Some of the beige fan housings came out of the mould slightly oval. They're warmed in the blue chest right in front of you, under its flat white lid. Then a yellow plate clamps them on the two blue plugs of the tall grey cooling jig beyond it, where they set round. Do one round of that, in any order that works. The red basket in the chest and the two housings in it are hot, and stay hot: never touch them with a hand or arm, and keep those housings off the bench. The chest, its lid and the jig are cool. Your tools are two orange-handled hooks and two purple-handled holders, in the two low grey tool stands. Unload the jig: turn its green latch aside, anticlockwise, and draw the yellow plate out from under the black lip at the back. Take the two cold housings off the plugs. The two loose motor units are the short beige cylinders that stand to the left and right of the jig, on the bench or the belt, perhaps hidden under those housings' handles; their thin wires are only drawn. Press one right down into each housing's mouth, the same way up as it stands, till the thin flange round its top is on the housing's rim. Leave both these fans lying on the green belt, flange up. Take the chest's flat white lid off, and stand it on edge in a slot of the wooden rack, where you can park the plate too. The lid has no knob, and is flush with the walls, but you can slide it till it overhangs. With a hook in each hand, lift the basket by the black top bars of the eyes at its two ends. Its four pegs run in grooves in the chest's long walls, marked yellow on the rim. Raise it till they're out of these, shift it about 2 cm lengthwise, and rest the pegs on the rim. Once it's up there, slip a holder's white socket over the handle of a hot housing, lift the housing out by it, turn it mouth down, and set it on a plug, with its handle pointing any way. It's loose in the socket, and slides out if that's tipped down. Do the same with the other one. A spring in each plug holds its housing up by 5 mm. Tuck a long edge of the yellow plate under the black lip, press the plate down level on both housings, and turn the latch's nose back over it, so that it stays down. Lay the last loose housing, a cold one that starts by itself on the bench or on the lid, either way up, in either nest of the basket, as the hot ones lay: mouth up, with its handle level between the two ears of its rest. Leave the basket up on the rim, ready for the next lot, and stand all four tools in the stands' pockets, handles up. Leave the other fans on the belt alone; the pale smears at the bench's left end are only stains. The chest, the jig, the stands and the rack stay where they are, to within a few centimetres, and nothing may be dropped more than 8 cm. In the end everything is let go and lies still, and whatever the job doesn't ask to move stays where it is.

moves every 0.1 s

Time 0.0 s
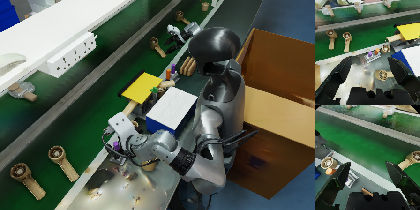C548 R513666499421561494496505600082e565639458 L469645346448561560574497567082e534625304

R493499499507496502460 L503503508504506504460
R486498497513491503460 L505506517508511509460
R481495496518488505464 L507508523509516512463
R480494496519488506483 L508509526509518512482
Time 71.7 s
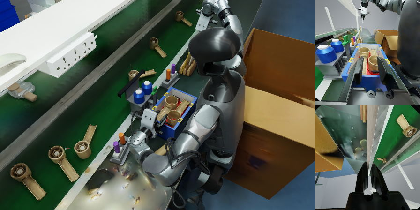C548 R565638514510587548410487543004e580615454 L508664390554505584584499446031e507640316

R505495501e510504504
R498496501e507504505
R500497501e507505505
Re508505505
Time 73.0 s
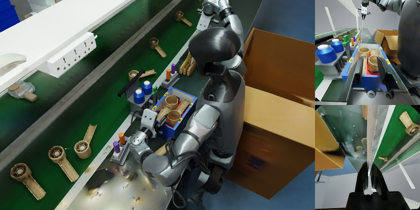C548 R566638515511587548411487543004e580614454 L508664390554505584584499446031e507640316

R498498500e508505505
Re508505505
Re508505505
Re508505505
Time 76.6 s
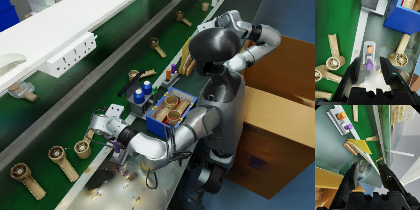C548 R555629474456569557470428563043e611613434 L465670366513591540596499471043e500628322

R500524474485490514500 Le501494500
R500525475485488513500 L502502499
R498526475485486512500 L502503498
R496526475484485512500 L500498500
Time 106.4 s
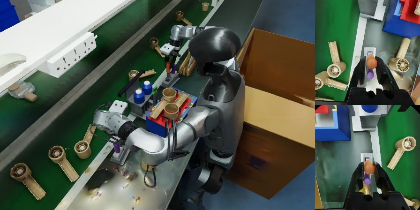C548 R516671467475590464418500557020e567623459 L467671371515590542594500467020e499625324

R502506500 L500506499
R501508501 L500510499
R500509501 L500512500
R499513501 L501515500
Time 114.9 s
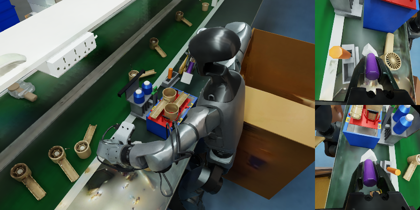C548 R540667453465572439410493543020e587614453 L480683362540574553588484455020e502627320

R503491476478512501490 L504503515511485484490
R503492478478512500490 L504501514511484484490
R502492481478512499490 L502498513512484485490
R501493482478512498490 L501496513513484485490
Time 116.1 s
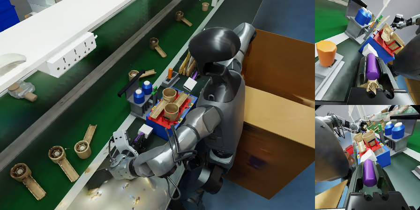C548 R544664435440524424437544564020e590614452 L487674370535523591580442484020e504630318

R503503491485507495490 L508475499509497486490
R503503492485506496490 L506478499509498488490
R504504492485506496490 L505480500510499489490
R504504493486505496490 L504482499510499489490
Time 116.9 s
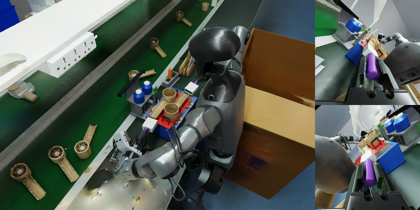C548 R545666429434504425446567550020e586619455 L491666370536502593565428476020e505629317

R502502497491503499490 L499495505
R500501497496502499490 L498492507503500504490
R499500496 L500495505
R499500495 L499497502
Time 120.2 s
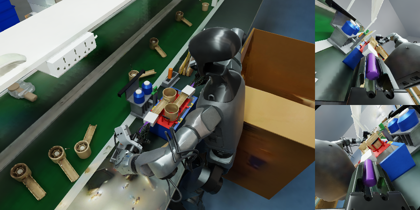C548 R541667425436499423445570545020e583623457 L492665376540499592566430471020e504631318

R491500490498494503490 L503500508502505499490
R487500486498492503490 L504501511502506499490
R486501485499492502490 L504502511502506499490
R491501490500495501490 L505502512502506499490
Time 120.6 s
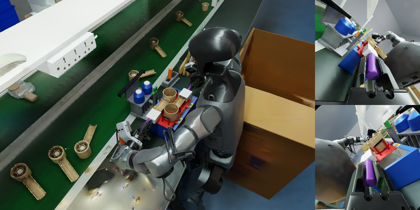C548 R536667420443495418439570538020e580625458 L494665380547495588562430463020e502634320

R496501496 L505501513502505499490
R499489500499500501490 L503501508501503499490
R500478500497500501490 L500501504e501507499
R500469499496500503490 L498488500502500500490e505500495
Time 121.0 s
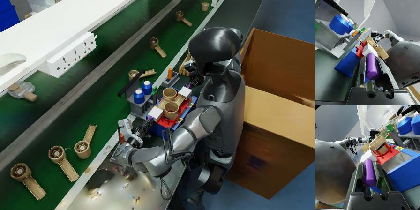C548 R536663420444494418438569537020e581622457 L495665383550493586559429460020e501636321

R501467499496500504490 L498473501504499500490
R500463501500501509490 L498466501505499501490
R500460503504502514490 L499469502506499501490
R498462503507503517490 L499478503509497507490
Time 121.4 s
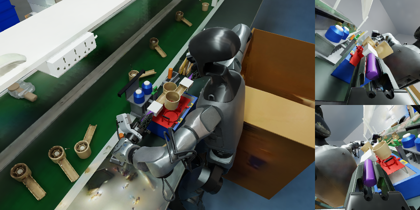C548 R536650421443490418431560541020e587615453 L495656383550490586561433457020e503633319

R496466503508505517490 L498484505512495513490
R495473503509506517490 L497487506513493518490
R495478503509507516490 L497487507514492520490
R495483503510507516490 L496487507513491520490e507503494
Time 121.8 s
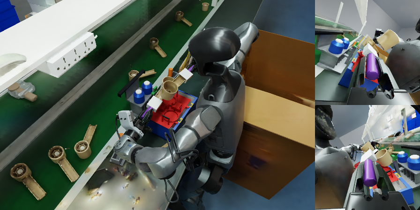C548 R534641422439487422425542552020e592612449 L495652385546487588575452454020e504632317

R495485503511508516490 L496487508513490519490e506504494
R495488503511508516490 L495485511513490521490
R496490503512509515490 L495482514514490522490
R496492503512509515490 L494485515512488520490
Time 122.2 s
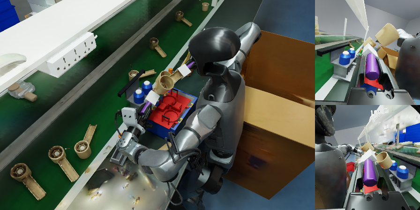C548 R532638423434487426426520564020e593611448 L493648388537485591589477460020e506633316

R496493504512509515490e497498501 L494486516511487518490
R496494504512509515490 L490484524510486518490
R496493503513508516490 L486484530509485517490
R496492503514507517490 L484485532505483516490
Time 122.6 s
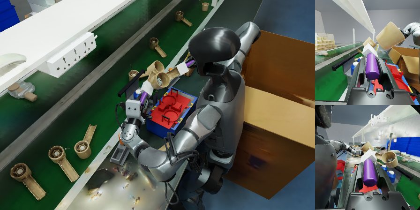C548 R531637425428486432431498573020e592611449 L489644397525481595597499475020e504636318

R497495504513508515490 L483488530502482515490
R497496504513508515490 L487491524500482516490
R498497504514508514490 L490494519499483516490
R498498504514507514490 L494496513498483517490e501503499
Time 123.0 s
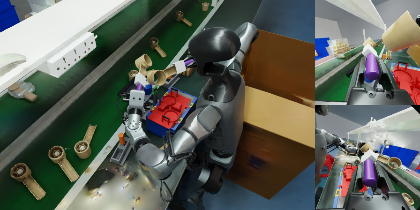C548 R529636426424485437441474577020e591613450 L484642405506486599598517496020e502638320

R498498504514506513490 L496495510499484517490e502503498
R499499504514505513490 L497494508499484518490
R499499505514506513490 L497493507499484519490
R499501505514505513490 L498496505498485518490
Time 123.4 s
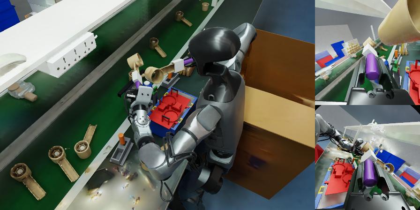C548 R527635428423484439452451573020e590614451 L482641408489489599592537514020e503638319

R498501505514504513490 L498496503498485518490
R498502506514503512490 L498496502497485519490
R498503508515504512490 L499496501497485519490
R498504509515504512490 L499496500497485519490
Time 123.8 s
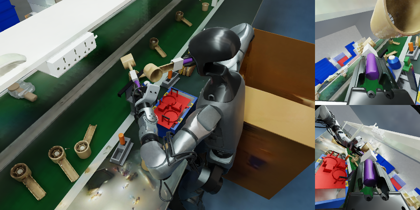C548 R527635430423482438464432564020e589614452 L481641409473489596578556528020e503637319

R498504509515503512490 L499497500497485519490
R497504509515502512490 L499498499496485519490
R497503510516502513490 L499500498495486519490
R496503511516503513490 L499500495495487519490
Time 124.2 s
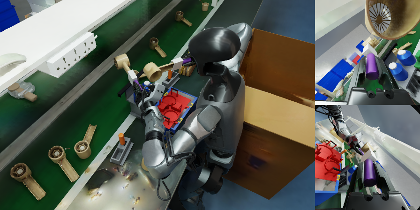C548 R526637433425483436476417550020e587614453 L480641408460487591558573536020e502638320

R496504511516503513490 L499500494495488519490
R496505512516503513490 L499500492494489520490
R496506513517503513490 L500500491494491521490e502505498
R495507514517504513490 L500501487493494522490e506498493
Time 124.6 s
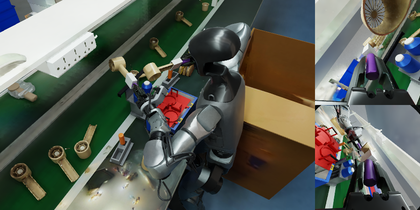C548 R525639437425485435490406533020e586614454 L480642405452486586535587534020e502638320

R495507515517505513490 L500499485492496523490
R495508515517505512490 L501496483492500524490
R495509516518505511490 L502501482492503522490
R496509516518505511490 L503504481492507521490
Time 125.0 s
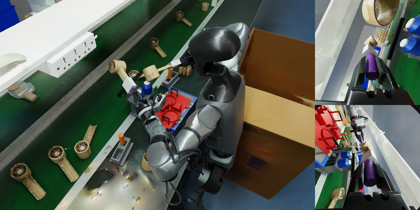C548 R524643441424489436503401513020e585615454 L479643399455483588509597524020e506632316

R496510516518505511490 L505505481492509520490
R496509515517506511490 L506506481491510519490
R496509515517506512490 L507508482491510519490
R496508514517505513490 L508510483491509519490
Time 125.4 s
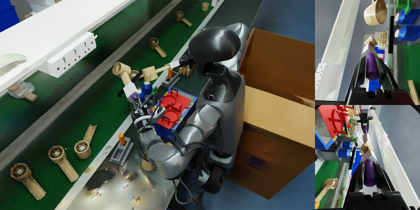C548 R523647446421493439515401492020e584615455 L480644392469483593487598513020e510625314

R496509513517505513490 L508512485490508519490
R496508513517505513490 L509512487490506520490
R496508513517504513490 L510513488490504520490
R495508511518504512490 L511513489490502521490
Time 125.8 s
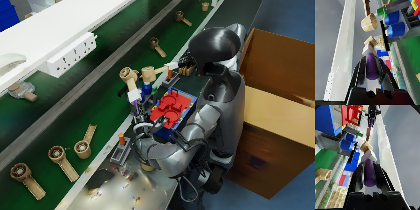C548 R522650449420494441527408472020e582617456 L484649388479489597464593503020e511622314

R495508510519504511490 L512513491490501522490
R495507509518503510490 L513511493491500520490
R495506507516502509490 L512510495492500517490
R496505506513502507490 L510508496493500514490
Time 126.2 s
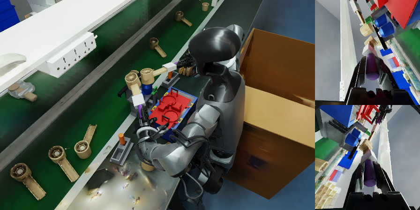C548 R521653451418497442535418455020e581618457 L487653386481495598444583493020e512621314

R497502505509501505490 L506506497496500508490
R497502504508501504490 L506506497496500507490
R497503504508501505490 L506507497495499507490
R496504504509501506490 L508507497494500508490
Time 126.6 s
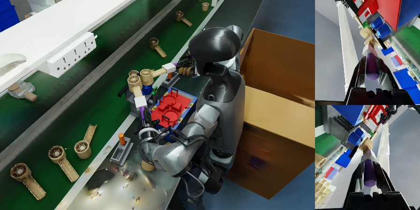C548 R520655452418499443538424447020e580619457 L489655385481498598436576489020e512620314

R496503504509501506490e501507501 L508507496494500509490
R497501504507501505490e503505500 L507505497495500507490
R496496503505500505490 L505503498497500503490
R494491503504500505490 L503502499
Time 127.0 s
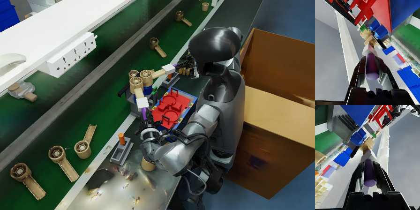C548 R520656452418499443540429443020e580621458 L491656385480501598430570485020e512620314

R497495503502500502490 L502503499
R498496503 L502503498
R499497503 L502502498
R499498502 L502501499
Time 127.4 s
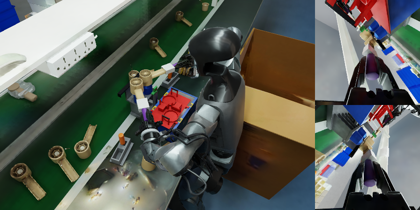C548 R520656452418499443541429442020e580621458 L491656385480502598431571485020e512620314

R500498501
hold
hold
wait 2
R499508502500498500490 L499509500500502501490
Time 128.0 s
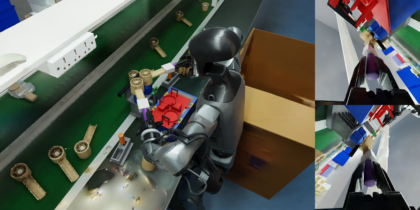C548 R520656452418499442542430442020e579622458 L491657385481502598431571485020e512620314

R499516503501496500490 L499517499499504502490
R500523505502497499490 L499524499498503501490
R500523506502500498490 L499525499497501501490
R500524504503501496490 L499525500495500500490
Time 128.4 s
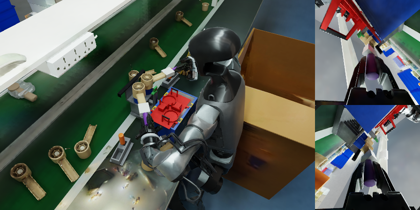C548 R519662453421500438545431443020e575626459 L491664385484503599430570486020e511627313

R500525503503502494490 L498525500493500500490
R501521501502502493490 L499517500495500499490
R500517501501502493490 L499509500
R510515506501506492490 L502503488
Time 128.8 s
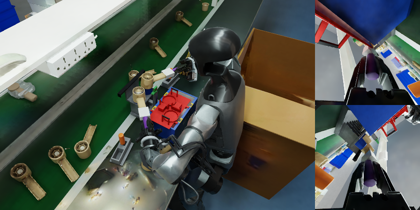C548 R520664453421500438545433442020e575628459 L491669384484508598430569483020e510629313

R521514512502509491490 L505502476
R528511513502512490490 L507501467
R533505516503513491490 L506500465499499499490
R525501513501514491490 L497500463496498496490
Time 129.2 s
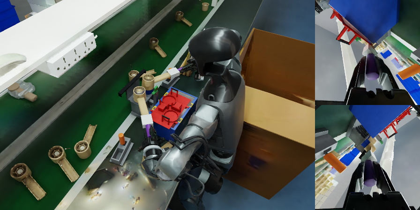C548 R527666457415509448533431436020e580625458 L494669375485509599430570484020e512625313

R515497509497512493490 L489501461492497492490
R508495505495511495490 L486502461491497489490
R504495506494511495490 L482504462493494488490
R501493508493513495490 L477505462495491489490
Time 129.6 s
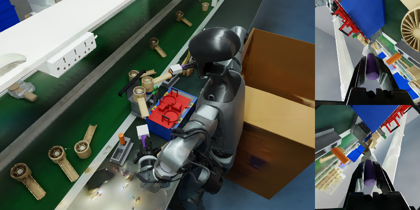C548 R531663460409513461518427434020e585619455 L490669361485519597438575476020e513618315

R499492508493513495490 L474506462495489489490
R499495506494510496490 L480504472496491492490
R496497504494509495490 L475504477497490493490
R494496505493511494490 L468505480499488493490
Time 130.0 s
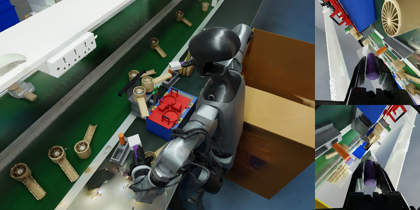C548 R530660463405515472507423436020e588615453 L483671352477525594449580467020e513618315

R493494506493512494490 L460506478499485493490
R490496505492512492490 L457506485500484493490
R487498504492512490490 L454505492500484492490
R488499503493511490490 L457504497501485493490
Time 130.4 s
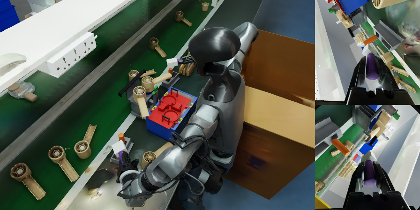C548 R526658465404523485491420441020e591612450 L469674348465527590463584460020e511624314

R485501502493511488490 L458503502500485489490
R481501503493511485490 L458503506499484486490
R486501501494507489490e498494498 L471500505499489489490
R486503503494507487490e495496501 L478498504497491488490
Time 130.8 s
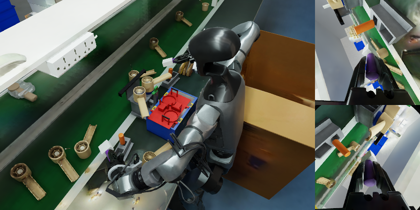C548 R522659467407537494471419449020e592610449 L457675351457535584481587454020e509628314

R481502507495508485490 L479497506494491485490
R473497510494508485490 L480494509491492483490
R476502514493509482490 L486494508489494482490
R481505517492510482490 L492494506486497484490
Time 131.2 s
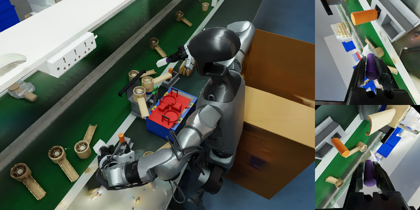C548 R513660470416555500451424457020e588612451 L451675354460554574501581442020e507629316

R486505520492510482490 L495494505484499486490
R493506520493509481490 L498494503482501489490
R497505518495508481490 L500495503482502490490
R501505515497508480490 L501495502481503491490e489506510
